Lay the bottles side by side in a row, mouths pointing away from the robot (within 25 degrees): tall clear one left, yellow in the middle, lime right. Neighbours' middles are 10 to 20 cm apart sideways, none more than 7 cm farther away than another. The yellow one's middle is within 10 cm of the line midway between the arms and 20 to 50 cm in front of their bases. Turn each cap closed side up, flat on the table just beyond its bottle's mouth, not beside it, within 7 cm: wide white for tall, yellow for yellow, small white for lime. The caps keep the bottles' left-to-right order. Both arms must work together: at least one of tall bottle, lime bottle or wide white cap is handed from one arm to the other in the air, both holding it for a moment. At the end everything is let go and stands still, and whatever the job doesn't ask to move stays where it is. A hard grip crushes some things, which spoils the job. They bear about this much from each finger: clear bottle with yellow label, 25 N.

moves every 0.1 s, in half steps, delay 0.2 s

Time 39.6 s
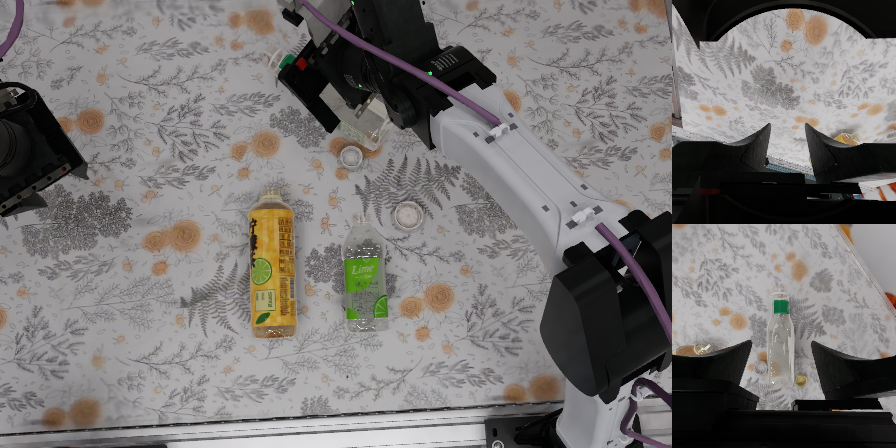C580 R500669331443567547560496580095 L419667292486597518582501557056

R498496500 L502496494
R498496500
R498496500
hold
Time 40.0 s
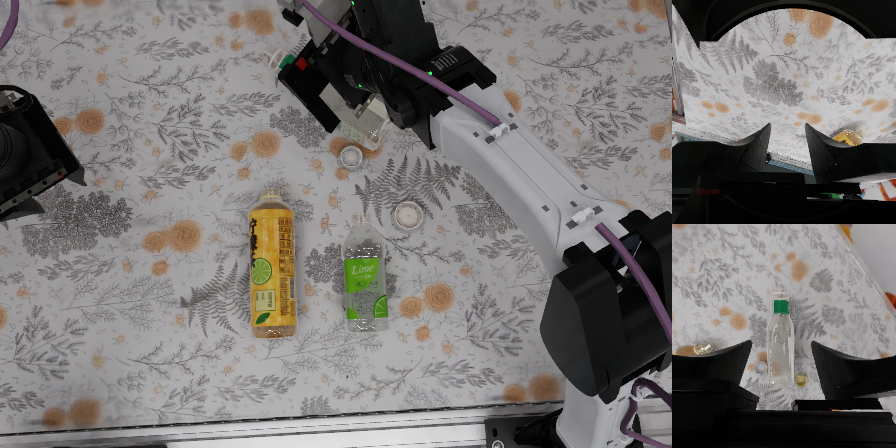C580 R500669331443567547560496580095 L419666290488598516583501556056

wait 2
R500518498498498498500
R504542496494494496500
R504572494488494491500
R504600494483492489500
R504608494483494489500
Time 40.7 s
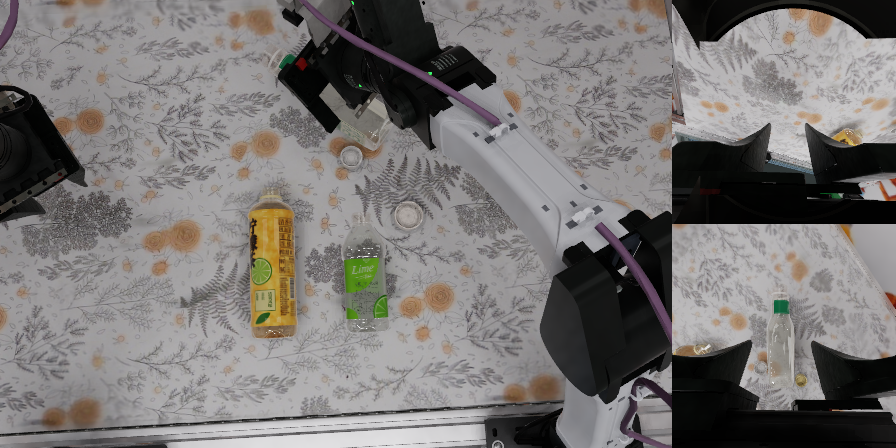C580 R500670331443568546560496580095 L419666290488598516583501556056

R504596494484494491500
R504568494488494495500
R502550496492494496500
R500534498494494498494
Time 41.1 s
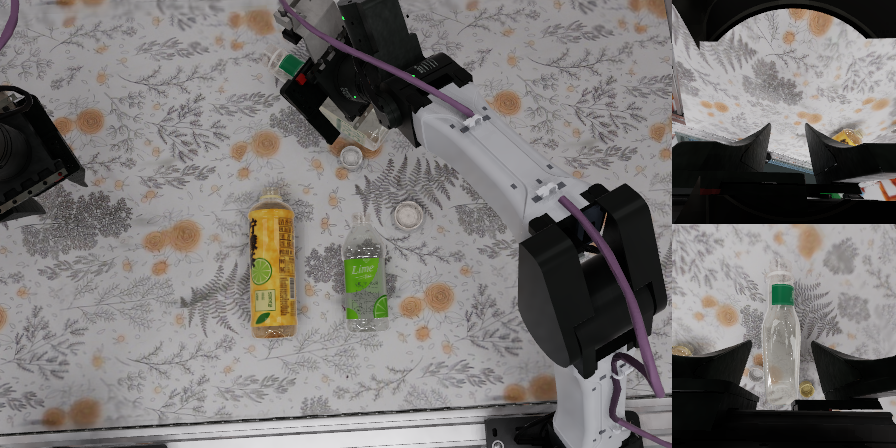C580 R501685331446574540559500580095 L419666290488598516583501556056

R500524498496494500494
R500518496496494500488
R502518494496494500488
R502518494496494500488
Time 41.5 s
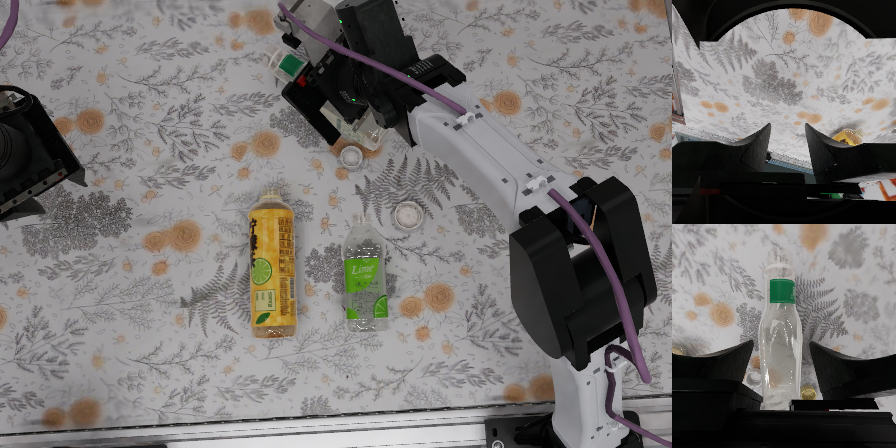C580 R501687331447575539559500581086 L419666290488598516583501556056

R502518494496494500488
R502518496496496500488
R502516496496496500488
R502510496498498500488
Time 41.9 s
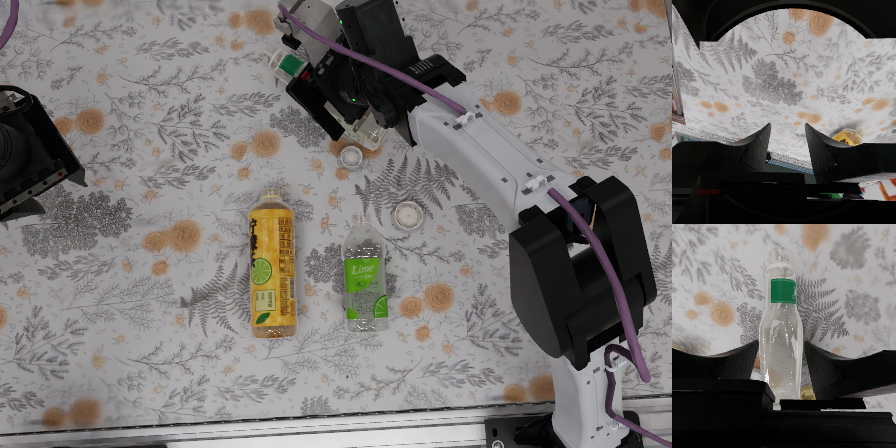C580 R501687331446575538558500581070 L419666290488598516583501556056

R500502498498498500488
R500498498500500500488
R500498498500500500488
R500498498500500500494
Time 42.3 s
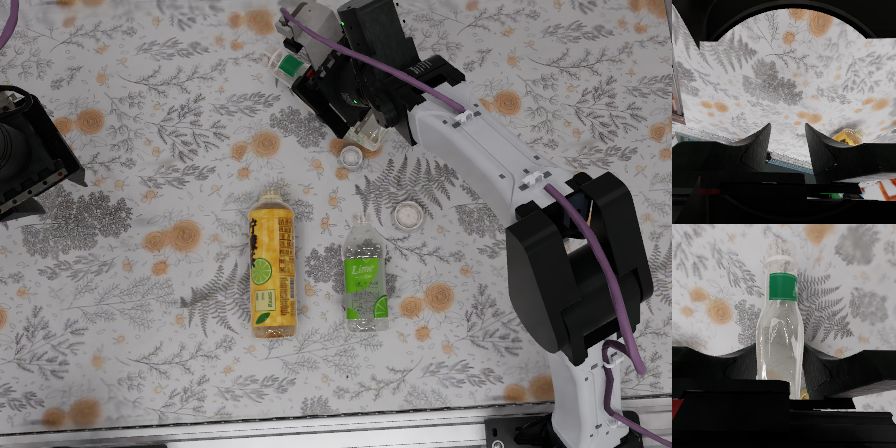C580 R501689331446576537557501582057 L419666290488598516583501556056

R500498498500500500494
R500478498504500500494
R500458500506500502504
R500412500514500507500
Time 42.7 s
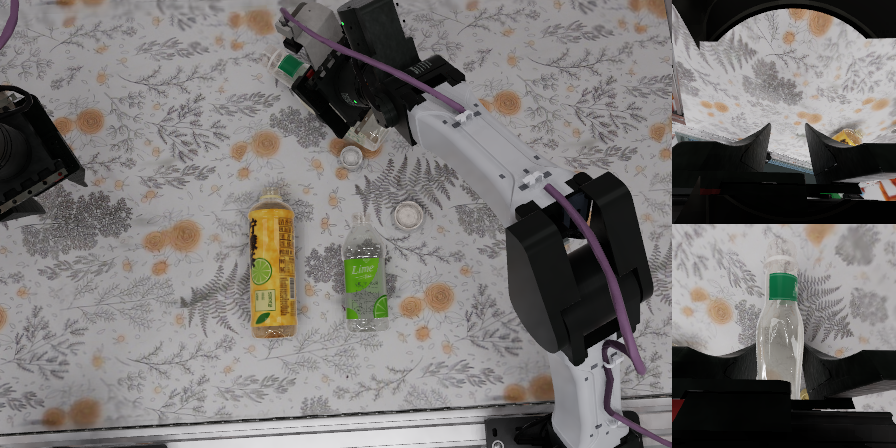C580 R501689330446576537557501582057 L419666290488598516583501556056

R500364500521500511500
R500366500521500511500
R500386500520500509500
R502432496512502505500
R504470494
R504478494
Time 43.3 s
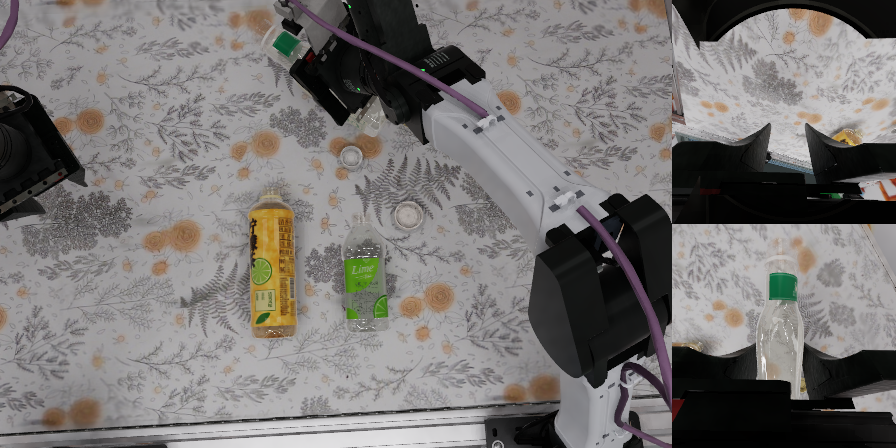C580 R500675332442570543557497582057 L419666290488598516583501556056

R504478492
R504478494
R504476496
R500476500
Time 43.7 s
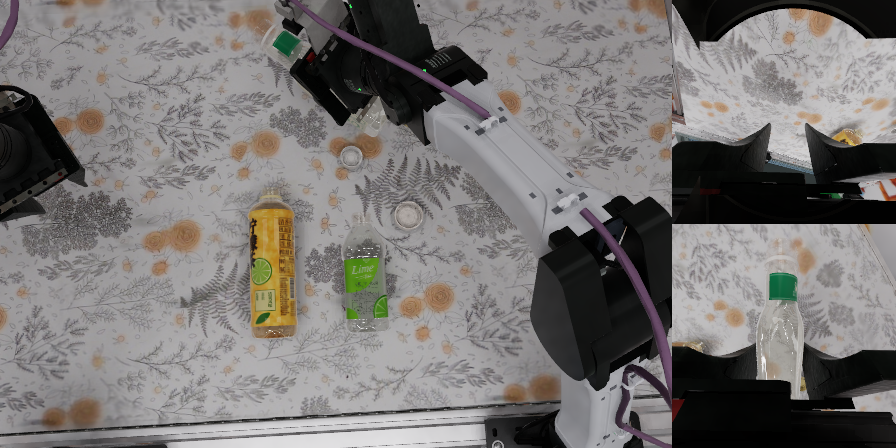C580 R501675331443570542557497582057 L419666290488598516583501556056

R500484500
hold
R502508500
R500510498
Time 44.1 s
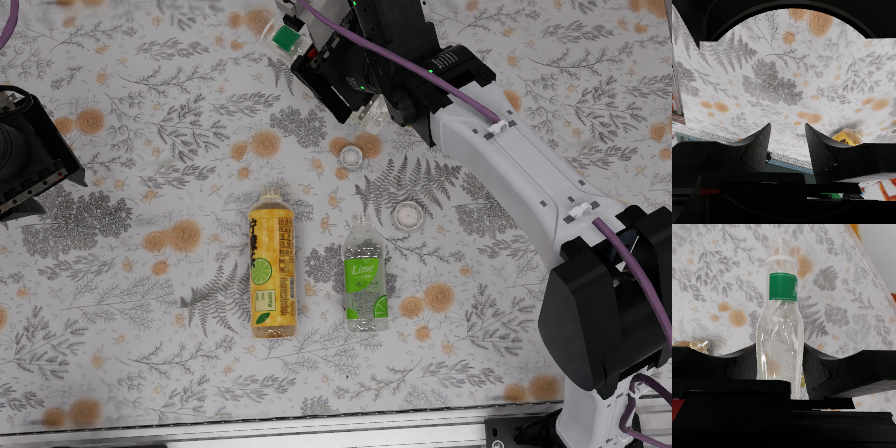C580 R501671331442568544557496582057 L419666290488598516583501556056

R500508498
R498506500
R498504500
R498504500
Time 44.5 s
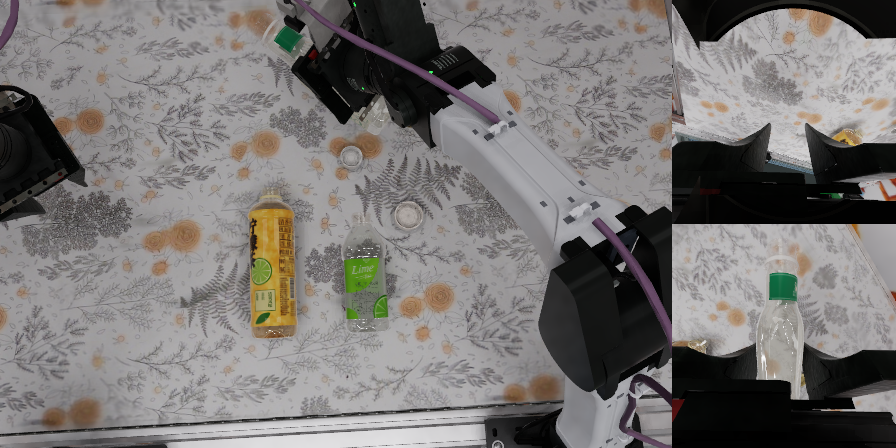C580 R501672331443569544558495582057 L419666290488598516583501556056

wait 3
R496482496
R492460492498502502500
R470450460496516506500
R443438433495528512500
R411440395495540516500
R396454377493550520500
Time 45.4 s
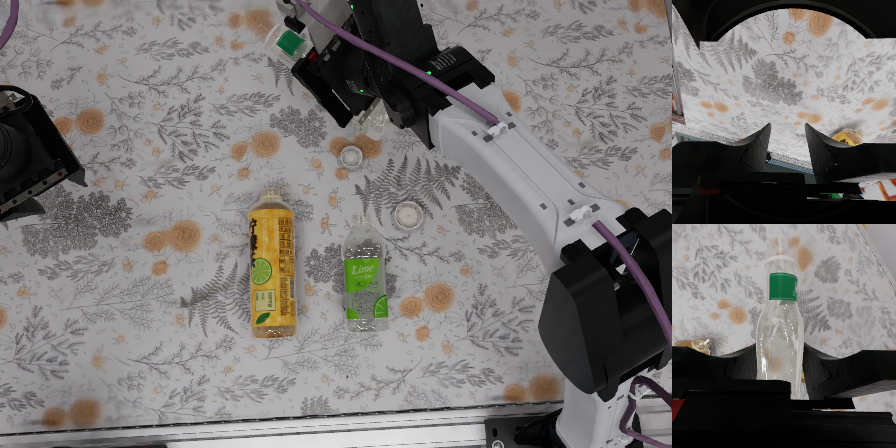C580 R499670326446571545562498578057 L419666290488598516583501556056

R394470379493562522500
R401480387493570524500
R409482395493576526500
R411478395493580526500
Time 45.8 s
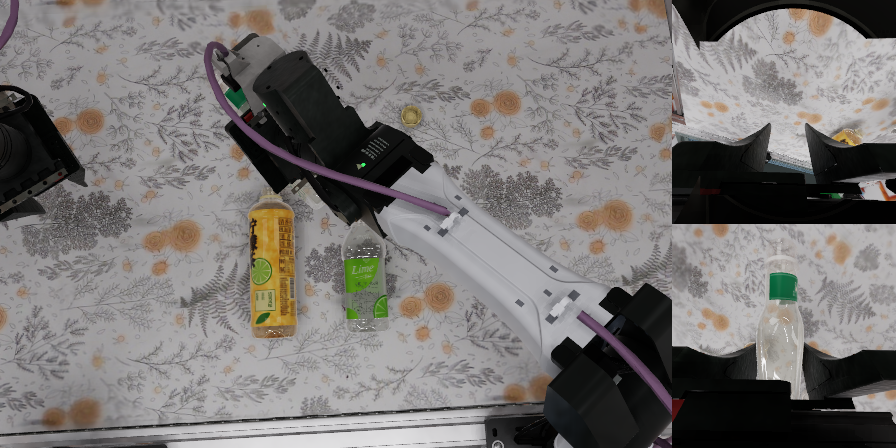C580 R480667301451572550576506565057 L419666290488598516583501556056

R413474396493582526500
R413476394491582524500
R415512404489578517500
R428566408486574503500
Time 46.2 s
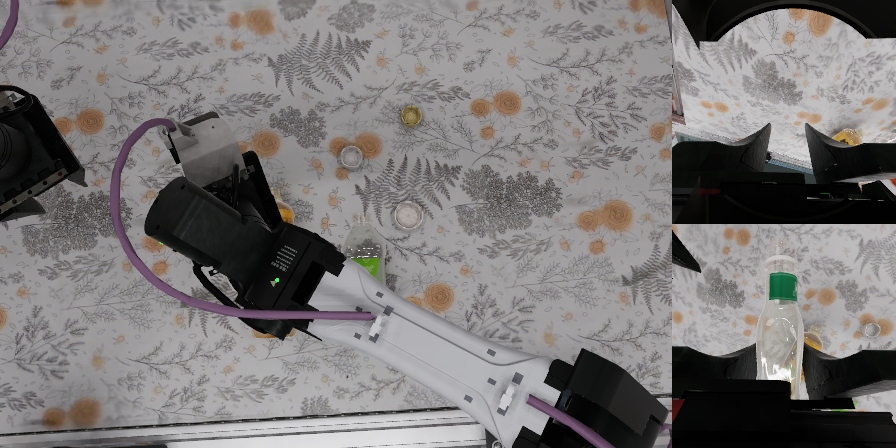C580 R462661279459568561590519539057 L419666290488598516583501556056

R465622444487558485500
R495648476491544474500
R518630501495530472500
R519598517501520476500
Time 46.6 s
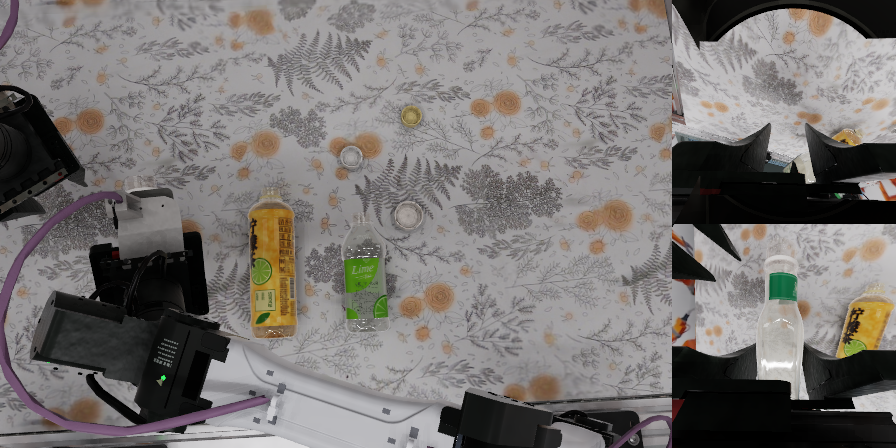C580 R448669265470571564595525516057 L419666290488598516583501556056

R511564517503512484500
R507546514505508486500
R507534514505506488500
R509532512505506488500
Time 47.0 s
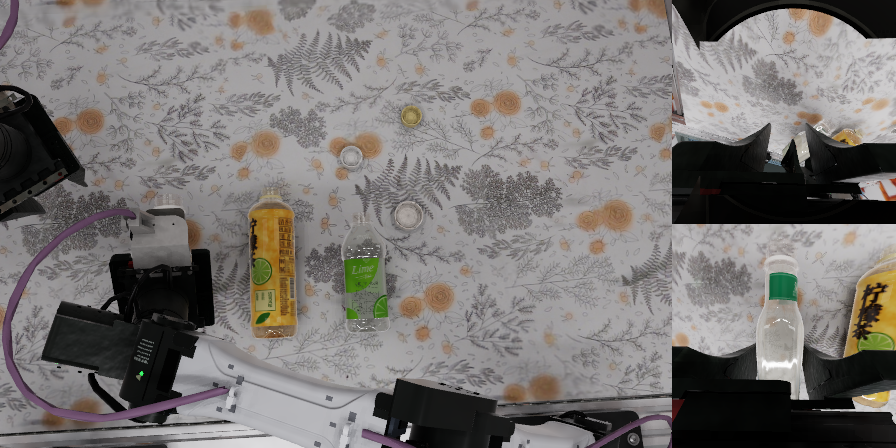C580 R450682264482575563598517508057 L419666290488598516583501556056

R513528511505506488500
R513528511505506488500
R511528511505504488500
R511528511505504488500
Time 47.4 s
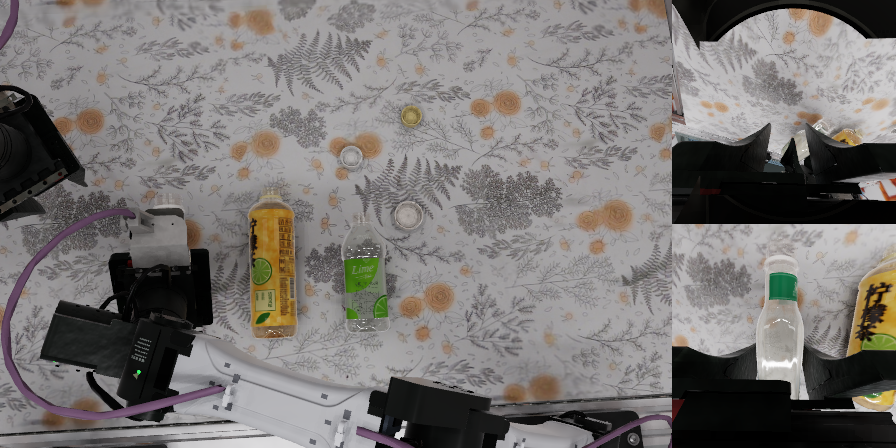C580 R449683265483575564598517507057 L419666290488598516583501556056

R512526507502502490500
R510516504502502492500
R506504504
hold
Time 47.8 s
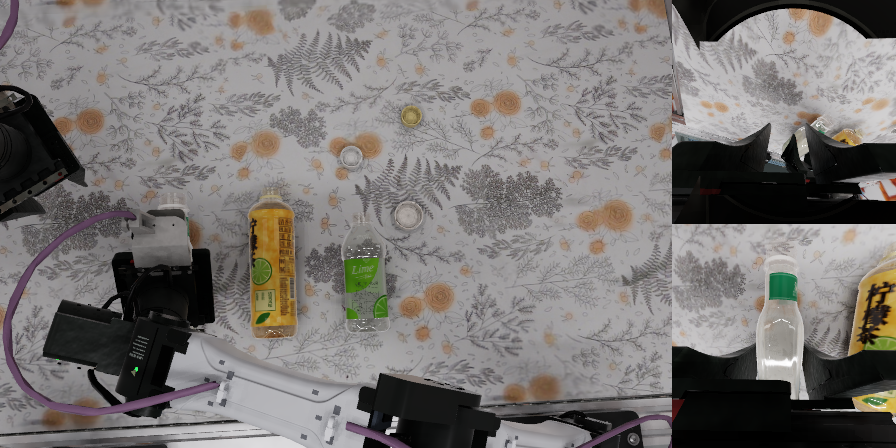C580 R450687266487575565599512506057 L419666290488598516583501556056

hold
hold
hold
R498498500498500502538
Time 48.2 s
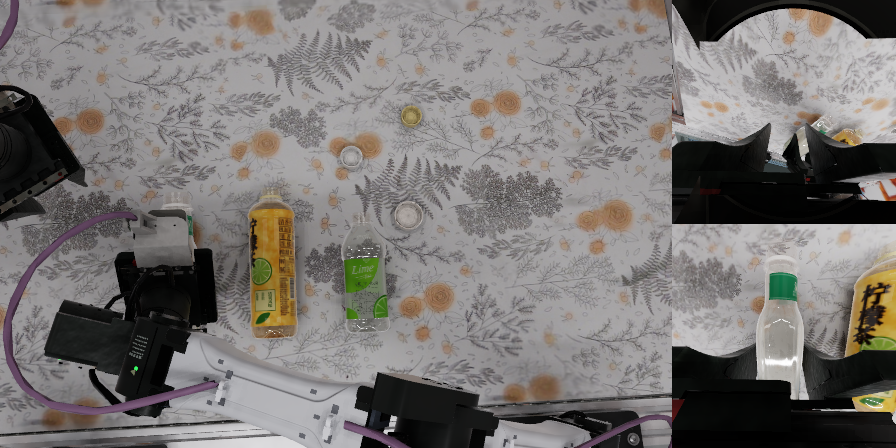C580 R451687266488574566599511506057 L419666290488598516583501556056

R498498500498500502538
R498498500498500500526
R500500500
hold
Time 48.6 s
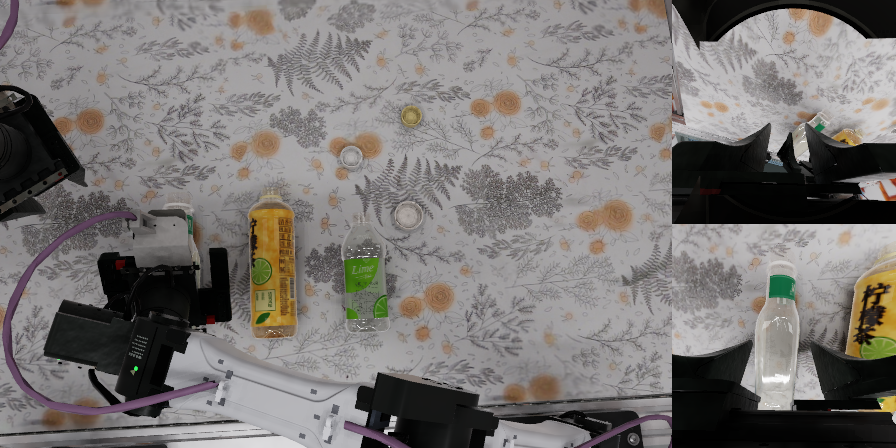C580 R451686266487574566599512506093 L419666290488598516583501556056

R504508498
R504508498
R506484498500500502500 L520504505504506500500
R510460498500500508500 L542506510506514500500
R516416499501500516500 L575510516510526500500
R522372499503500524500 L605516521512534501500
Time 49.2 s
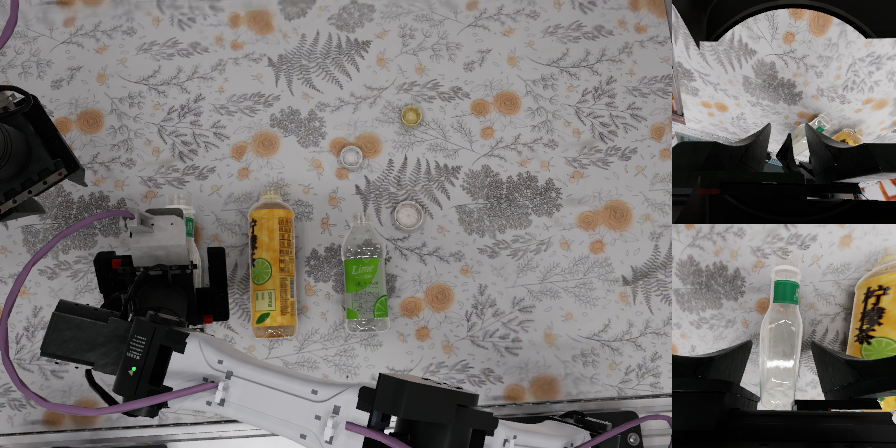C580 R450686266487574566599512506094 L419666290489598516583501555056

R538328506510494543500 L633522527516544501500
R554310511517490559500 L645526529518548499500
R575334514523484567495 L652530536520552501500
R571356520528478575495 L654536538520554501500
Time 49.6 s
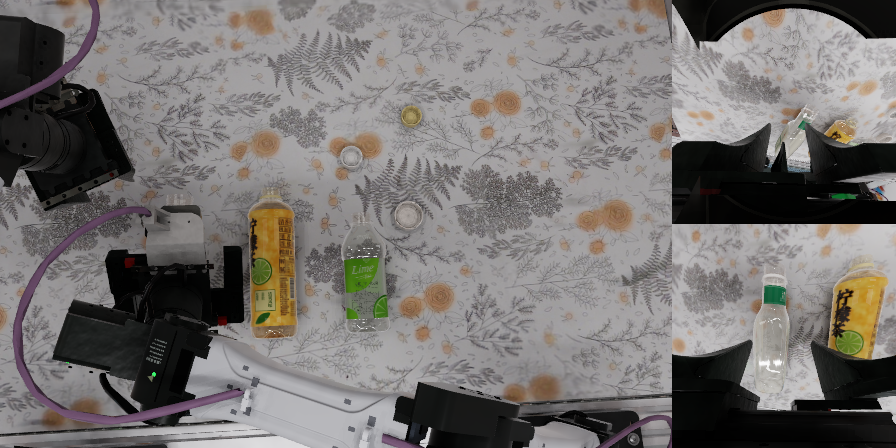C580 R461673266482572567598519505094 L439667294494597525593497536056

R577372522534470584491 L654536540522554501500
R581370522540466592494 L656528548526554501500
R587350522545462602490 L657514558530556499500
R587326522551460609493 L663506564534556498500
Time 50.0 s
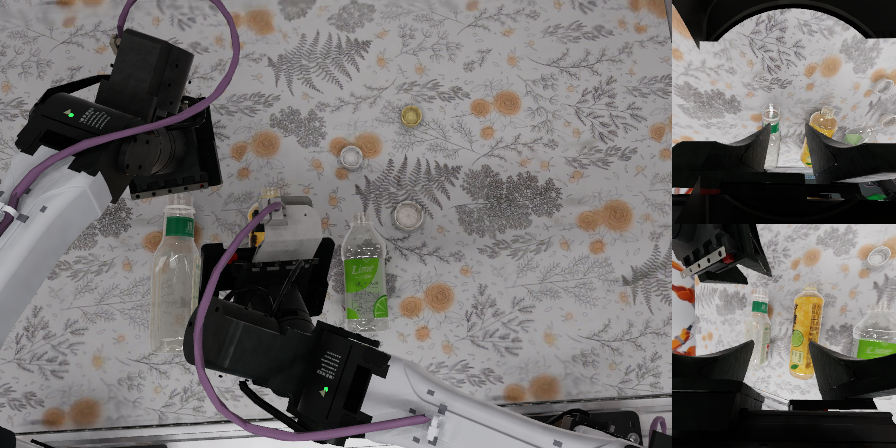C580 R480664268463561571591541512086 L461673296501595530599495511056

R589314514557456611490 L663506560534556498500
R596312505561452607494 L663510556532558500500
R589322488561450597492 L654512552530554499500
R581330472562450589495 L644512547528552499500
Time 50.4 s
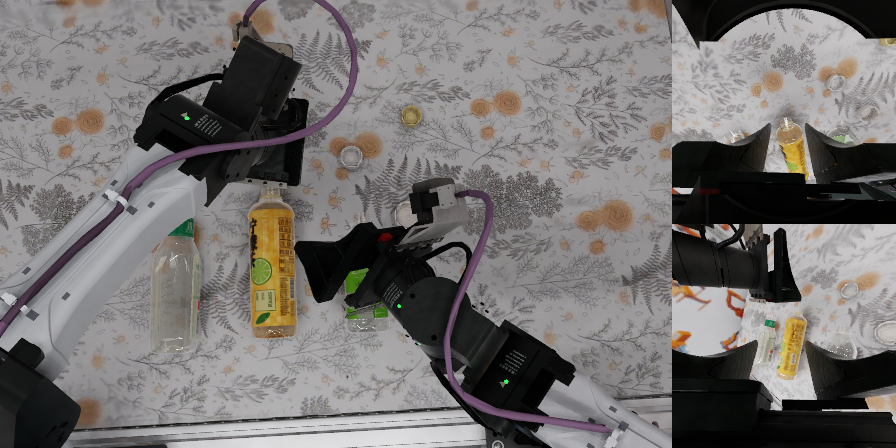C580 R506652277438525575561575525073 L489676303514591539597494478056

R552348455558450573500 L610520537522540501500
R535366444553454557500 L585528528516532501500
R507394438544460538500 L551520519510520500500
R497416438539470524500 L531510514508512500500
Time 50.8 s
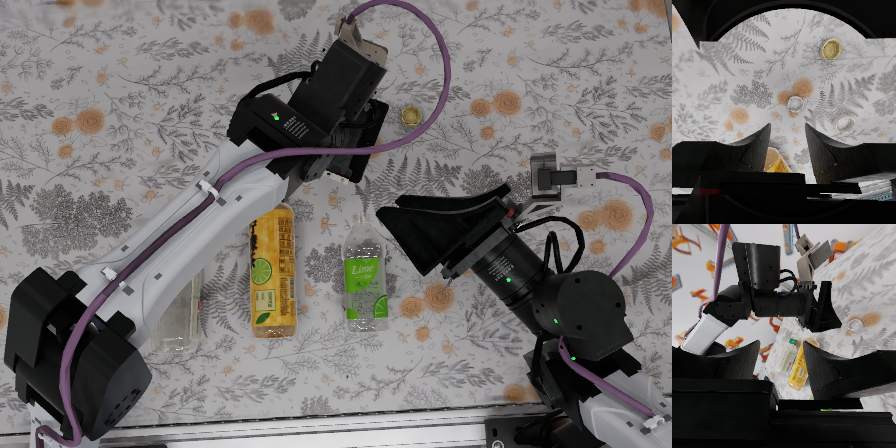C580 R521639282430490571529586541068 L507681309522588542591497458056

R493436444531476514500 L523496511508508498500
R496456454526484509500 L524492507508508496500
R498466462522488507500 L522494505508506496500
R500470466520490505500 L520498503506506498500
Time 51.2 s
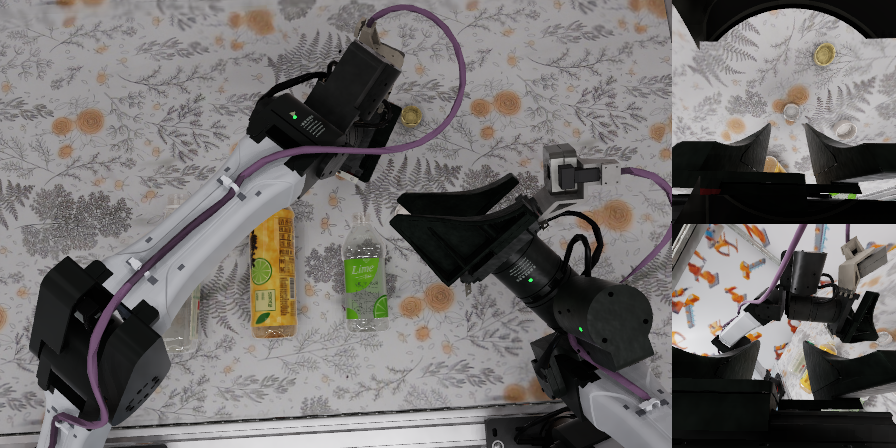C580 R520632279425478563518585550068 L508682310522588542589499455056

R501472472518492505500 L520498503506506498500
R501472480514496505500 L516498503504504498500
R503476486512498503500 L510500504
R502484494508500502500 L504500506
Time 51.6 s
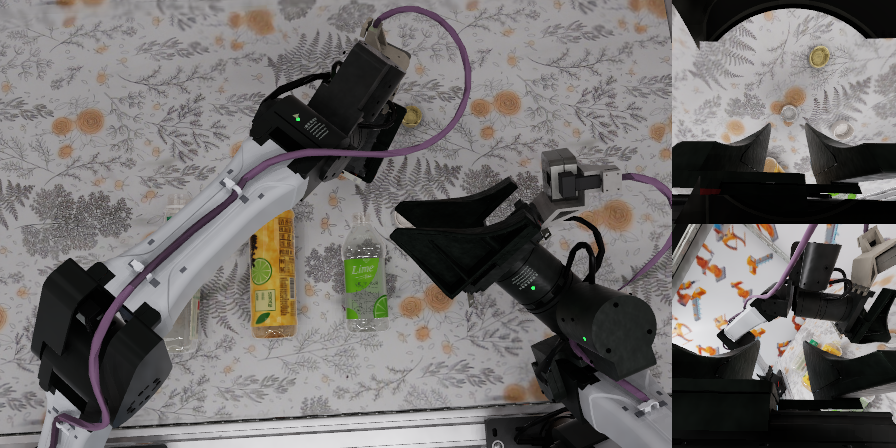C580 R520630275423474558514582555068 L510682310524587543588499453056

R502496498 L500500504
R500504504
R500508506
R500508506
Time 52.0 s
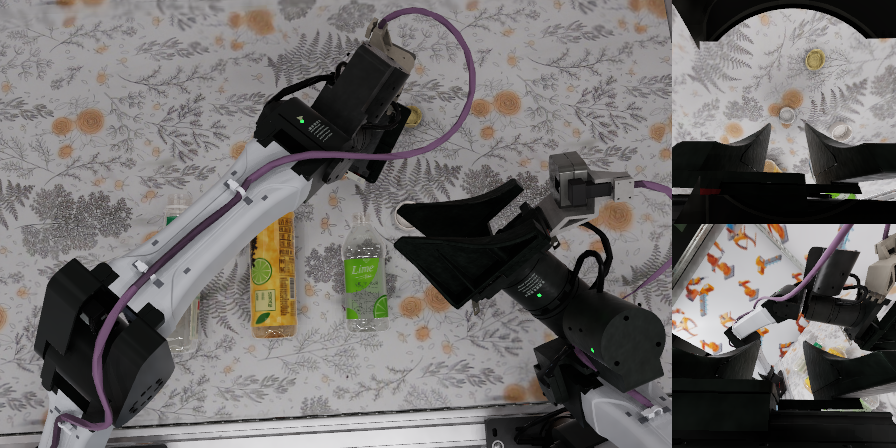C580 R520627274423470556512580559068 L511682310525586544588499452056

R500508506
R500508506
R500508506
R500506504
R500504502
hold
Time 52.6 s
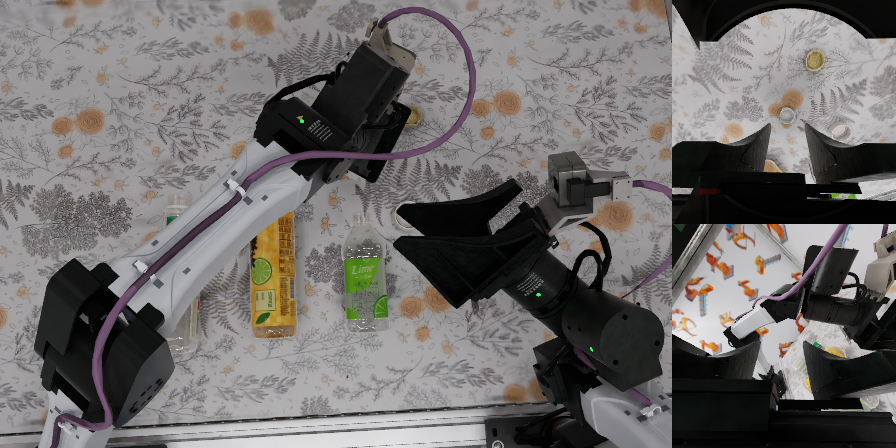C580 R520628274423470557512580559068 L511682310525586544588499452056

hold
L500516502498500502500
L502530502496500504500
L502546502494500506500
L498554498492500508500
L496548496492500508500
L496536498494500506500
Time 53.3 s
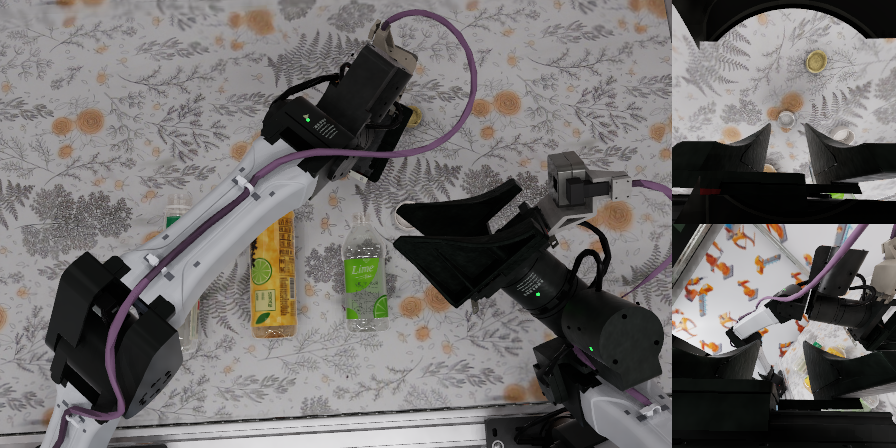C580 R520628274423471557512580559068 L512686311524587543588499452056

L496526498494500504500
L496522496494500504500
L496516494
L494512492496500504500
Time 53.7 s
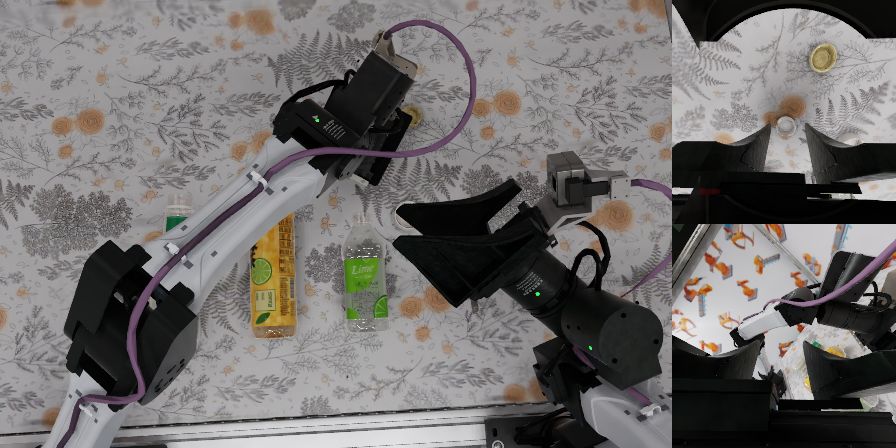C580 R520628274423471557513580558068 L512692311522589540588500452056

L492508492
L492508492
L492508492
L492508492
L492508492
L492508492
L492508492
L492506492
L492506492
L494506492
L494506494
